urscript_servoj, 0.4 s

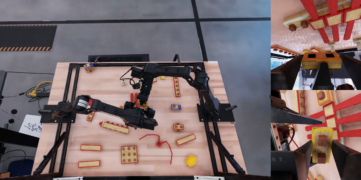R joints -20 125 102 -66 -41 -2, 39 -29 105, -61 22 -76, 73 -23 -65, 31. L joints -13 134 112 -63 -49 100, 24 -25 105, 73 -23 -65, 33 94 4, 72. Camera -301 15 1024, 42 0 -91, -1 -100 0
servoj([-0.3499, 2.1856, 1.7744, -1.1536, -0.7123, -0.0368]) # right
rq_move(156) # right
servoj([-0.2199, 2.3349, 1.9574, -1.0931, -0.8510, 1.7448]) # left
rq_move(24) # left

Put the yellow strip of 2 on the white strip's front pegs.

rq_move(255) # right
servoj([-0.2512, 2.3129, 1.9854, -1.1813, -0.8290, 1.6574]) # left
rq_move(22) # left
